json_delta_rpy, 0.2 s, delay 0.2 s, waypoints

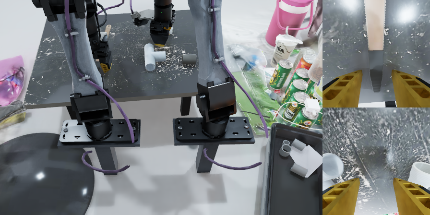R 382 -28 19, 0 0 -100, 97 -25 0, 56. L 240 190 12, -2 0 -100, -8 -100 0, 49. Camera -406 7 586, 64 -3 -77, -3 -100 1

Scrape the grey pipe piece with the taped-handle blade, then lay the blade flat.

{"right": {"position": {"x": -0.9, "y": -1.3, "z": 26.6}, "rotation": {"roll": -0.1, "pitch": 0.1, "yaw": -0.6}, "grip": 0.59}, "left": {"position": {"x": 2.0, "y": 0.4, "z": -1.2}, "rotation": {"roll": -0.2, "pitch": -0.5, "yaw": -0.1}, "grip": 0.00}}
